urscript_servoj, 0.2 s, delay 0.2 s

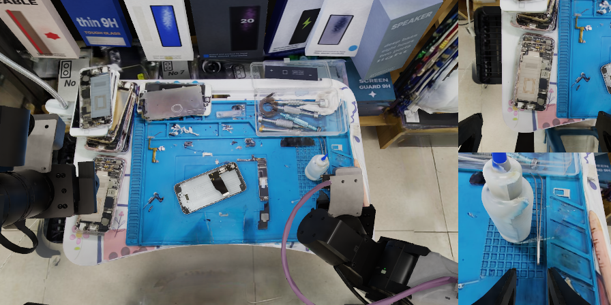R joints 58 82 24 -3 38 43, 228 -144 39, 73 -1 -68, 5 -100 6, 24. L joints -8 60 57 -68 -2 -10, 216 287 186, 35 -1 -94, 4 -100 3, 86. Camera 80 48 717, 33 -1 -94, -1 -100 0
servoj([1.0039, 1.4284, 0.4122, -0.0487, 0.6693, 0.7563]) # right
rq_move(188) # right
servoj([-0.1343, 1.0392, 1.0009, -1.1783, -0.0336, -0.1682]) # left
rq_move(11) # left

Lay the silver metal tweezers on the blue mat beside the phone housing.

servoj([0.9908, 1.3953, 0.3542, 0.0608, 0.7143, 0.7501]) # right
rq_move(190) # right
servoj([-0.1074, 1.0062, 1.0470, -1.1462, -0.0667, -0.1263]) # left
rq_move(9) # left
